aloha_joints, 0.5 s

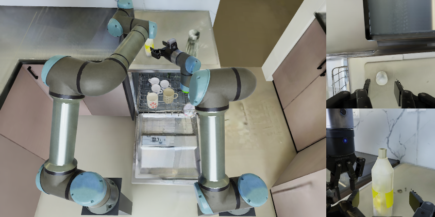R joints 97 -44 91 -210 -60 172, 780 67 -501, 76 60 -26, 62 -79 -1, 84. L joints 74 -45 55 -100 -90 -280, 794 216 -567, 0 0 -100, 100 -10 0, 43. Camera -123 40 305, 51 -1 -86, 0 -100 2
[1.295, -0.780, 0.957, -1.752, -1.576, -4.882, 0.49, 1.700, -0.765, 1.592, -3.666, -1.050, 3.000, 0.96]

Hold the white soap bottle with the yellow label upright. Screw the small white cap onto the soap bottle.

[1.298, -0.750, 1.013, -1.834, -1.579, -4.879, 0.43, 1.742, -0.655, 1.411, -3.602, -1.091, 3.014, 0.87]
